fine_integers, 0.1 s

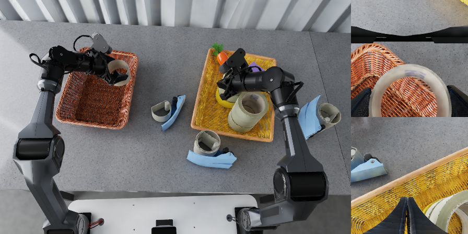R 418 -197 175, 42 48 -77, 72 -69 -3, 0. L 507 155 140, 38 -60 -70, -82 -57 4, 82. Camera -2 -1 868, 40 -5 -92, -4 -100 4
41769,-19674,17509,-24974,-10520,-8719,0,50681,15542,14027,22988,-11840,9272,8236

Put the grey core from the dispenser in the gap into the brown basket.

42240,-24052,21400,-25413,-9247,-10175,0,54153,18399,13727,23992,-10614,10371,7190
